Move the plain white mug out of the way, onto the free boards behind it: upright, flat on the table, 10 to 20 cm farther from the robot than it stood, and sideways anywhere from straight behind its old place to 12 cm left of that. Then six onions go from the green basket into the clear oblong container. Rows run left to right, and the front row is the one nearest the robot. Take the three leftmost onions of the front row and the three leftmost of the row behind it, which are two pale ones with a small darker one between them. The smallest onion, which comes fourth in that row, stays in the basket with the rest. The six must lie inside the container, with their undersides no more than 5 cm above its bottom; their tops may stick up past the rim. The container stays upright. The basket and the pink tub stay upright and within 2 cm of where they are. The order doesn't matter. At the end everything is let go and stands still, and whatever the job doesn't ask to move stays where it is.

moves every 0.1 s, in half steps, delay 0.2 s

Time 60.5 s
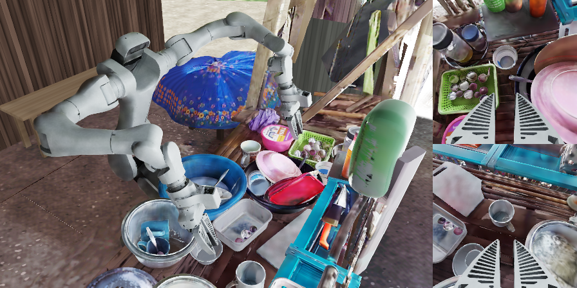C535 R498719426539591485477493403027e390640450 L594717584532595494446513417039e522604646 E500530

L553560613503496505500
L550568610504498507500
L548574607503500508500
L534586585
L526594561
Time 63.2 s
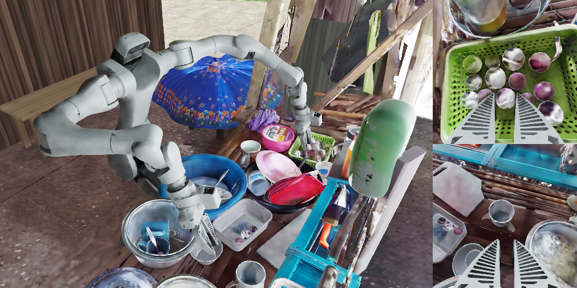C535 R498719426539591485477493403027e390640450 L619763622528596498447513416039e532628636 E500530

L501498497500500500494
L500498500500500500494
L500498500500500500495
L500498500500500500495
L500498500500500500507
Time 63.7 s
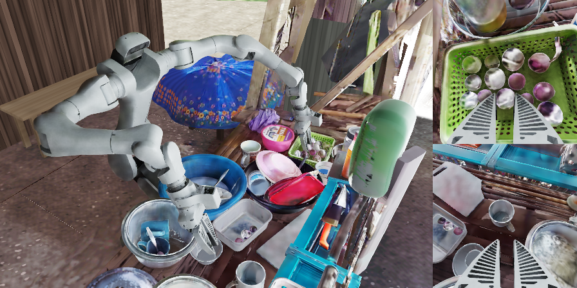C535 R498719426539591485477493403027e390640450 L619763622528596498447513416035e532628636 E500530

hold
hold
hold
L498486501
L496470500
L493438500
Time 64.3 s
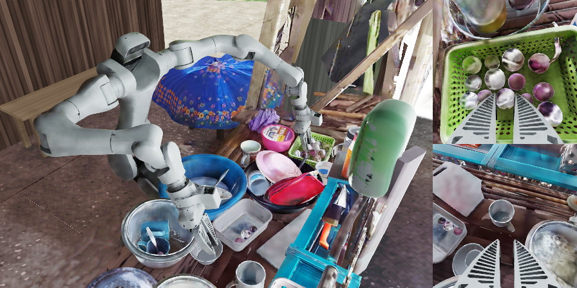C535 R498719426539591485477493403027e390640450 L619762622528596498447513416035e532627637 E500530

L488418500
L478406472
L466406448500498496500
L454404422e472468546
L450406416498498497500
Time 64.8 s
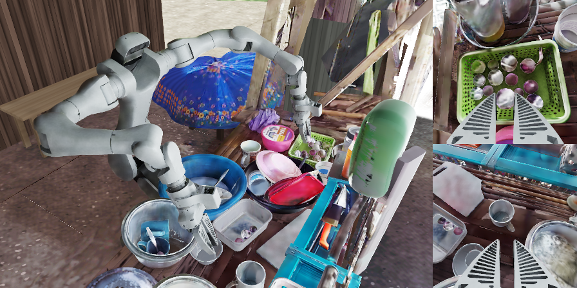C535 R498719426539591485477493403027e390640450 L614746618528596498447514416035e528619643 E500530

L440420415498500497500
L444420410
L446424397495504496500
L447430392495506496500
L443444389493510497500
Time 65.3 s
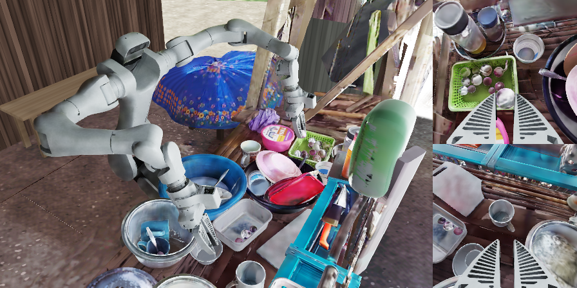C535 R498719426539591485477493403027e390640450 L600725596530595497448513415035e523611649 E500530

L443450385493512497500
L439462383494512499500
L438470381494514499500
L435478380494514501500
L431482381495514503500e501460433
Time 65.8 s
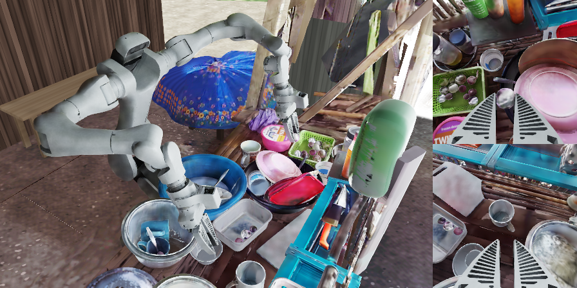C535 R498719426539591485477493403027e390640450 L584713567530595489441509420035e523603642 E500530

L430490383496514505500e500460420
L428488380496516505500
L426496384497514507500
L421504384499512510500
L419512388503512512500
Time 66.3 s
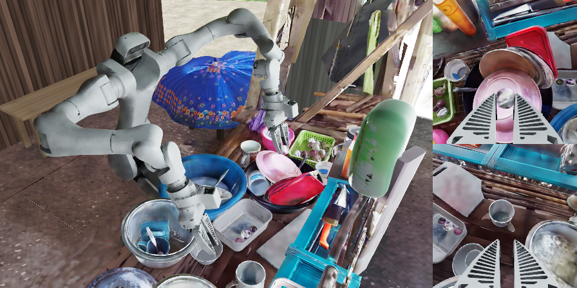C535 R498719426539591485477493403027e390640450 L567708538524595480431502427035e523596625 E500530

L416514387503514512500
L413518389504514514500
L412518392502514515500e475514384
L412520392502514515500
L411520390503514512500
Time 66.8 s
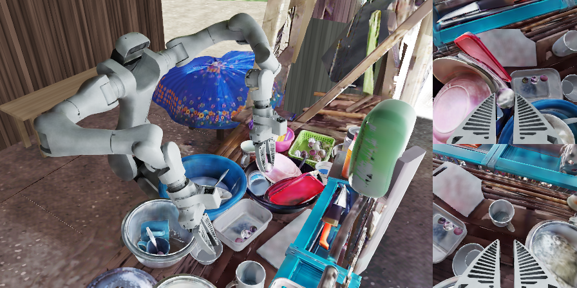C535 R498719426539591485477493403027e390640450 L546709510511597479424494435035e521596600 E500530

L410538396503512512500
L408554401503512512500
L414588426504508510500
L417608441503506505500
L439618462
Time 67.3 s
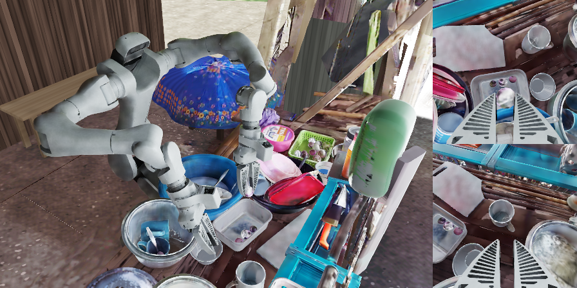C535 R498719426539591485477493403027e390640450 L526716484498598479419486442035e514607575 E500530

L459624479e506584475
L480622494e513588487
L486624504
L492596503
L494574501
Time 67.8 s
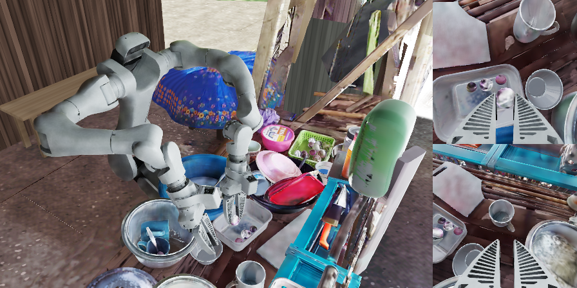C535 R498719426539591485477493403027e390640450 L516741476497598480418486444035e512623566 E500530

L497552499
L497542499e498536497
L499524498e502526499
L497516507
L502506503501500502514
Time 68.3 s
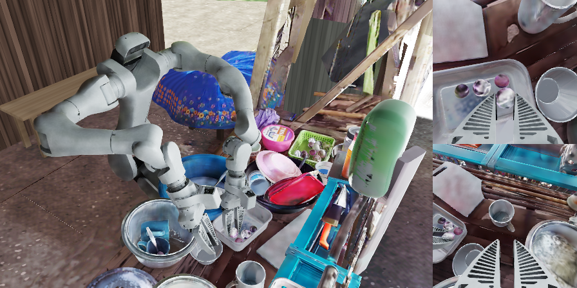C535 R498719426539591485477493403027e390640450 L515758476496598480418485444035e511634563 E500530

L504502502500500500510
L498502501500500500506
hold
hold
hold
